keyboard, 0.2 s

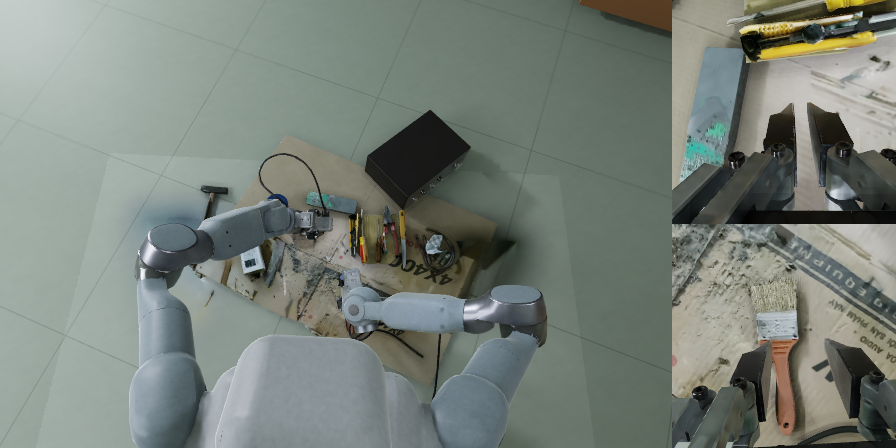R 58 1385 271, -6 97 25, 98 1 20, 36. L 0 1381 502, 53 82 22, -2 27 -96, 9. Camera 1461, 1 94 35, 100 -1 0

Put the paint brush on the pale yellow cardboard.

R> a3 f4 s13 q1 z6 L> x1
